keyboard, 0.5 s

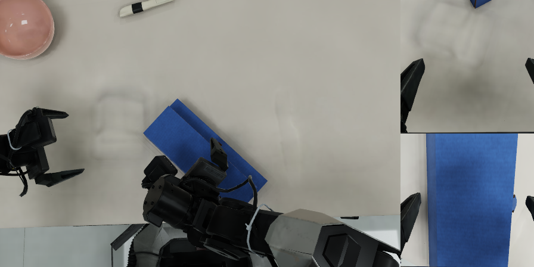R -10 805 94, -9 76 65, 60 -48 64, 104. L -248 781 130, 67 71 22, 32 0 -95, 105. Camera 909, 0 98 19, 100 0 0

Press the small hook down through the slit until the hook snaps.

R> d7 f17 w7 x17
